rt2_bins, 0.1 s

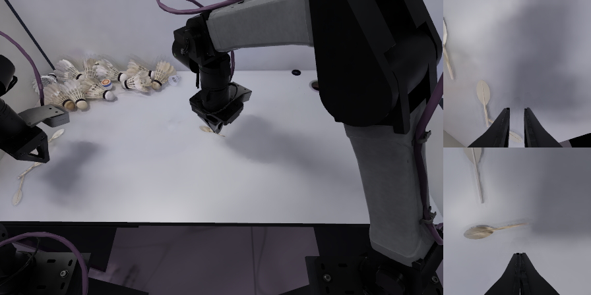R 315 -30 46, -1 0 -100, -62 -79 1, 0. L 229 358 51, 0 -1 -100, -49 -87 1, 13. Camera -51 -51 495, 57 2 -82, 1 -100 -1

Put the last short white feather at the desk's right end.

0 129 128 128 128 128 128 255 128 128 128 128 128 128 216
